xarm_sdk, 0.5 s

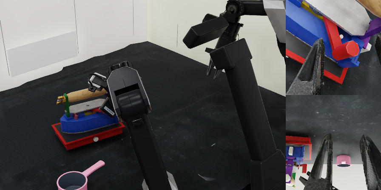R 318 -216 178, 4 44 -90, -100 7 -1, 31. L 456 151 151, 83 -10 -54, 21 -85 48, 53. Camera -491 881 843, 64 -60 -49, -68 -73 0
right.set_servo_cartesian([318.2, -216.4, 178.4, -179.5, 26.3, -93.6])
right.set_gripper_position(280)
left.set_servo_cartesian([456.4, 151.1, 151.1, 138.3, -43.4, 45.2])
left.set_gripper_position(480)

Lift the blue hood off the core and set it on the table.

right.set_servo_cartesian([318.2, -216.4, 178.2, -179.6, 26.2, -93.6])
right.set_gripper_position(284)
left.set_servo_cartesian([471.6, 164.7, 165.2, 125.6, -27.5, 60.6])
left.set_gripper_position(490)
